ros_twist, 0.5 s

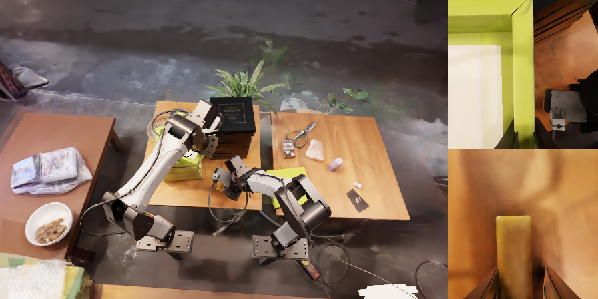R 219 -9 14, 15 35 -93, 92 -39 0, 33. L 275 79 270, 38 -14 -91, -35 -94 0, 11. Camera -162 10 1000, 51 1 -86, 5 -100 3

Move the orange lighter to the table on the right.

right_twist: {linear: {x: 0.003, y: 0.003, z: 0.042}, angular: {x: 0.01, y: 0.00, z: 0.00}}
right_gripper: {position: 0.015}
left_twist: {linear: {x: 0.000, y: -0.001, z: 0.000}, angular: {x: 0.00, y: 0.00, z: 0.00}}
left_gripper: {position: 0.008}
